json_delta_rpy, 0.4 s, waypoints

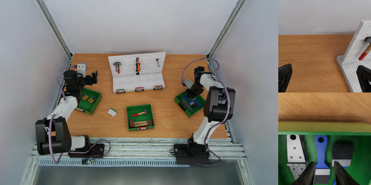R 341 -346 50, 6 0 -100, 55 -83 3, 27. L 415 306 213, 92 -17 -35, -15 -99 9, 92. Camera -156 5 951, 50 0 -86, 0 -100 1

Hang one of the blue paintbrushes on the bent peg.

{"right": {"position": {"x": -7.8, "y": 0.4, "z": -28.9}, "rotation": {"roll": -0.1, "pitch": 1.8, "yaw": -0.4}, "grip": 0.30}, "left": {"position": {"x": 0.1, "y": 0.1, "z": 0.3}}}
